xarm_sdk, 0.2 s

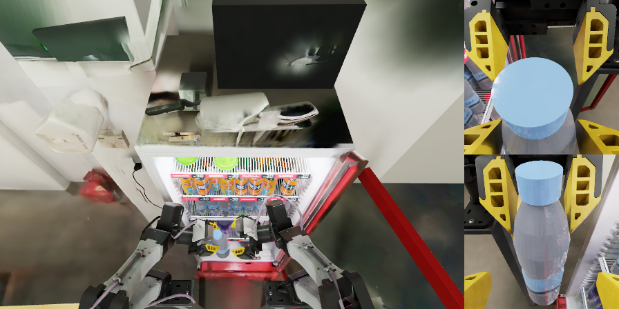R 156 -19 573, -3 92 -40, 100 2 -2, 78. L 153 44 577, 3 -92 -40, -100 -4 1, 51. Camera -99 -22 1448, 57 1 -82, 1 -100 -1
right.set_servo_cartesian([155.9, -19.4, 573.3, -176.6, -66.4, 88.1])
right.set_gripper_position(706)
left.set_servo_cartesian([152.8, 43.9, 576.7, 178.4, -66.4, -86.5])
left.set_gripper_position(465)

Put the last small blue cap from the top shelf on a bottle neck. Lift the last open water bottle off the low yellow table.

right.set_servo_cartesian([151.9, -20.9, 542.2, -176.1, -69.2, 89.2])
right.set_gripper_position(709)
left.set_servo_cartesian([152.7, 44.0, 576.6, 178.6, -66.4, -86.6])
left.set_gripper_position(104)
